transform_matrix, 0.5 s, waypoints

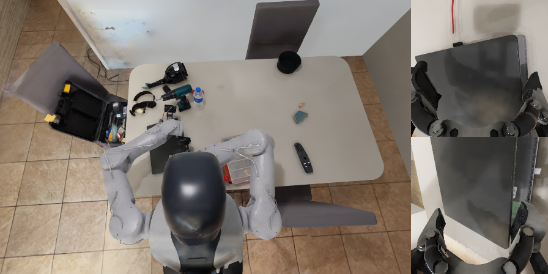R 336 118 79, 34 53 -78, 9 -84 -53, 100. L 546 162 63, 43 20 -88, -4 -97 -24, 121. Camera 55 -39 1241, 32 -1 -95, -5 -100 -1
right matrix: 0.934 0.095 0.345 0.336 -0.109 -0.843 0.526 0.118 0.340 -0.529 -0.777 0.079; gripper: 0.100
left matrix: 0.901 -0.040 0.431 0.546 -0.139 -0.970 0.200 0.162 0.410 -0.240 -0.880 0.063; gripper: 0.121

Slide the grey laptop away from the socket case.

right matrix: 0.934 0.103 0.342 0.330 -0.104 -0.837 0.537 0.159 0.342 -0.537 -0.771 0.082
left matrix: 0.908 -0.005 0.419 0.540 -0.106 -0.970 0.217 0.209 0.405 -0.242 -0.882 0.061; gripper: 0.119
